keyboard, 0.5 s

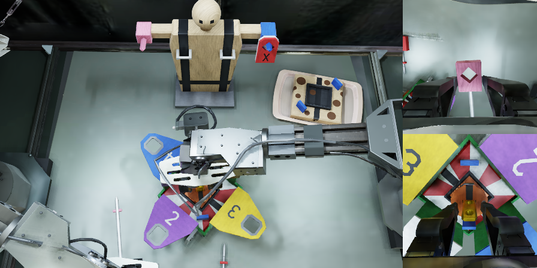R 0 735 196, -1 100 0, -99 -1 -10, 31. L -136 667 17, -2 100 1, -100 -2 -8, 36. Camera 808, 0 92 40, 100 0 0

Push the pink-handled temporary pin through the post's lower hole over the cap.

L> d56 f7 s3 e1 l1 x36
